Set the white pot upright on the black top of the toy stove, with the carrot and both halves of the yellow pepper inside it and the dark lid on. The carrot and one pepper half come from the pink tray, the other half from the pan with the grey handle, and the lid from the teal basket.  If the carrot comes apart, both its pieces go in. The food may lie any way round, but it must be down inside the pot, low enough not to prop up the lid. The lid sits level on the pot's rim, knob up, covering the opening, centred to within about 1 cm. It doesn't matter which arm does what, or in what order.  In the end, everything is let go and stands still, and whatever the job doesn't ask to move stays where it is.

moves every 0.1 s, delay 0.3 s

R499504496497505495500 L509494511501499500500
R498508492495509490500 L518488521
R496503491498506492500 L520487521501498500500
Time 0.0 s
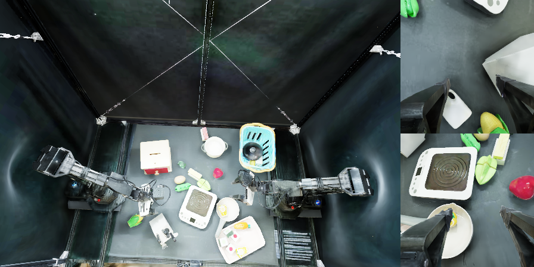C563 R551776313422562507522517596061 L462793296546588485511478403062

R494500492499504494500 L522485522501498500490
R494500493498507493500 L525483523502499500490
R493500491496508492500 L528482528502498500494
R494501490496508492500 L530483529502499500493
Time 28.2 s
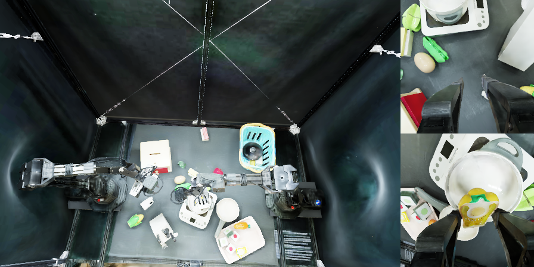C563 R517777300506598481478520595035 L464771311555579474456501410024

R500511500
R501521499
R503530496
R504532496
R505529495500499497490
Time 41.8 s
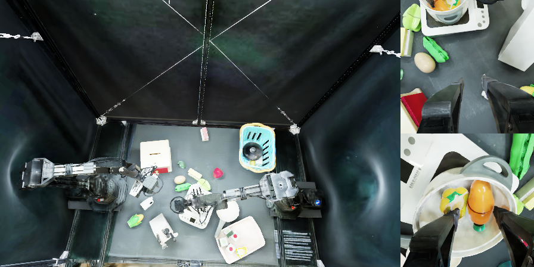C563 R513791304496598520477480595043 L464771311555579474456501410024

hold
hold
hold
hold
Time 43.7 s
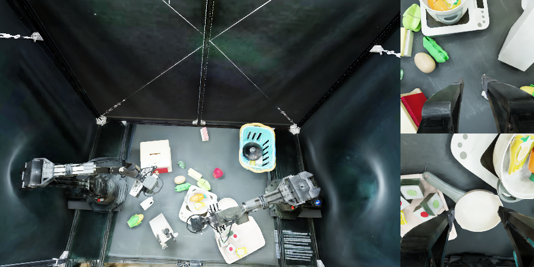C563 R534780281502599510472491595056 L464771311555579474456501410024

R520500473496498500500
R520503474496498500500
R522507473495498500500
R526509469494498500500
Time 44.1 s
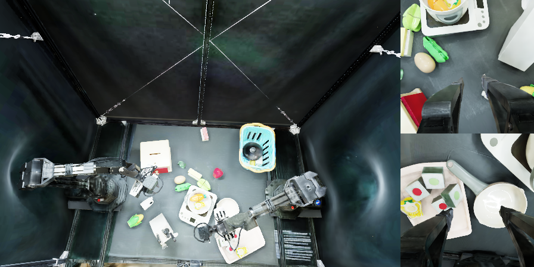C563 R542781272503600506470495595060 L464771311555579474456501410024

R520505475496498501500
R520507476496498500500
R521510474495498500500
R523511472495498500500
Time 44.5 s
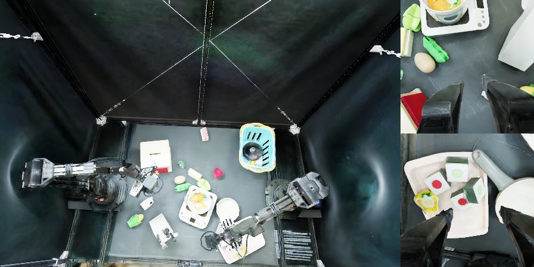C563 R550785264504600501468500595060 L464771311555579474456501410024

R519508476495498500500
R517506479496498500500
R513505484497499500500
R511504485
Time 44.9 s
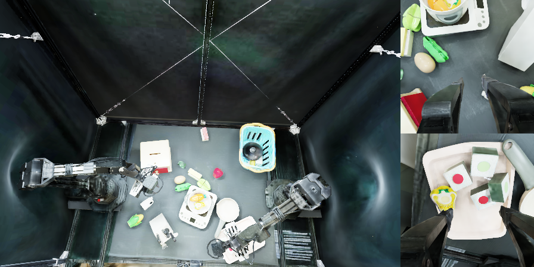C563 R557789256505600497466504594060 L464771311555579474456501410024

R510503487497500500500
R508502489
R507502491
R507502491498499500500
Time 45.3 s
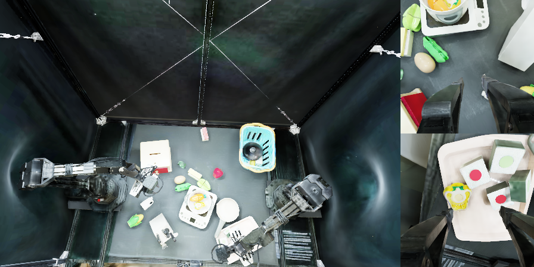C563 R561791251505600495465507593060 L464771311555579474456501410024

R507502491
R507502491
R505501492
R504501495
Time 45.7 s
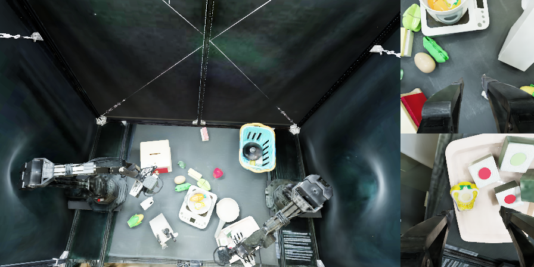C563 R563793249505600493465509593060 L464771311555579474456501410024

R502501497
R502501497
R502500497
R502500497
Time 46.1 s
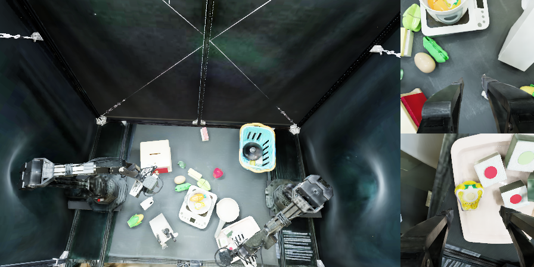C563 R564793247505600492464509593060 L464771311555579474456501410024

R502500498
hold
hold
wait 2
R501513498498501499500
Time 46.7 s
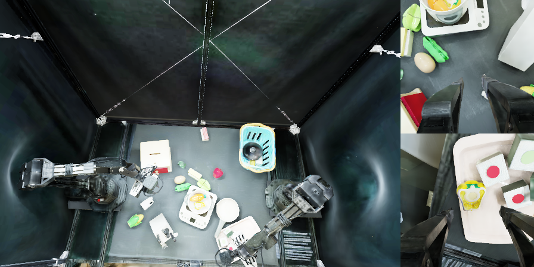C563 R564793247505600492464509593060 L464771311555579474456501410024

R502525496496502498500
R502529496496502499500
R501527497
R500521498
R500517499
R500511500
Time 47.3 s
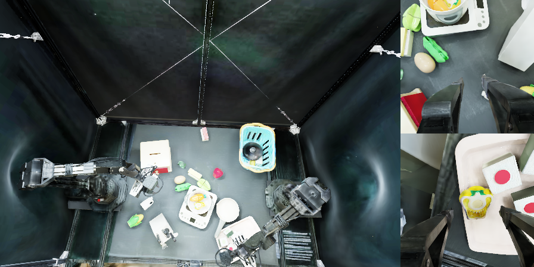C563 R566800245506599488467513593060 L464771311555579474456501410024

R500508500
R500505500
R501503501
R501504501500499499493
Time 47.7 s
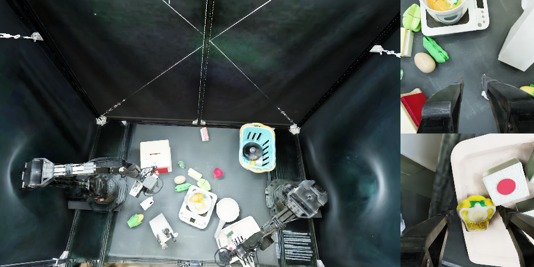C563 R565805245506599487468514594060 L464771311555579474456501410024

R500503501500499499493
R501504501501499499486
R501503501501500499486
R501503500500500499486
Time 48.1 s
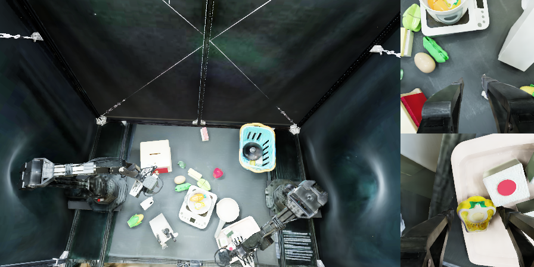C563 R565805244506599487467514593057 L464771311555579474456501410024

R500502500500500499486
R501503501500500499493
R501503501501500499493
R499484503500500499493
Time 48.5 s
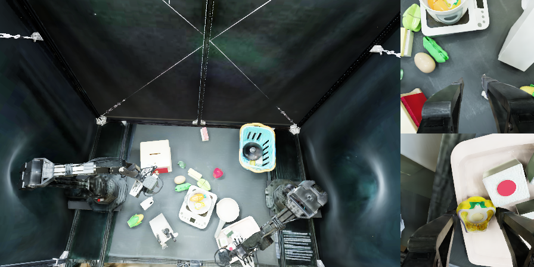C563 R565806245506599487467514593046 L464771311555579474456501410024

R498466506
R489446511
R479434514
R475437518499500503490
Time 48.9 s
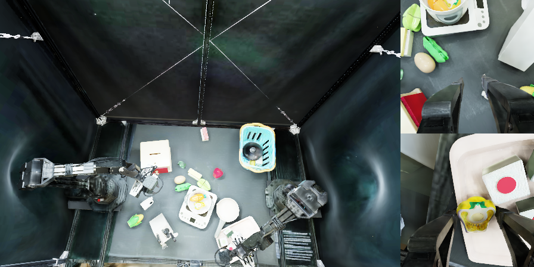C563 R567804245508599489467514593046 L464771311555579474456501410024

R475442518499500503490
R482461511499500503490
R488478505
R493488501
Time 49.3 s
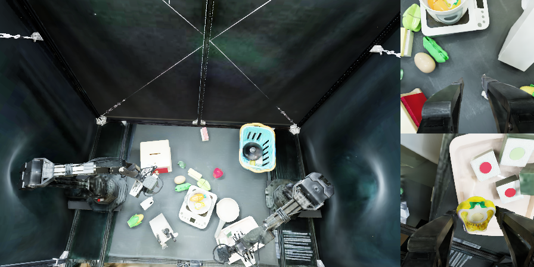C563 R562786250509599489467514593046 L464771311555579474456501410024

R494490500
R495490500
R494490499498500502490
R496493500
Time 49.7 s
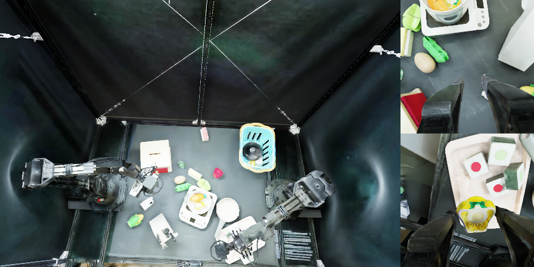C563 R560781252509599489467513594045 L464771311555579474456501410024

R497496501
R499498501
hold
hold
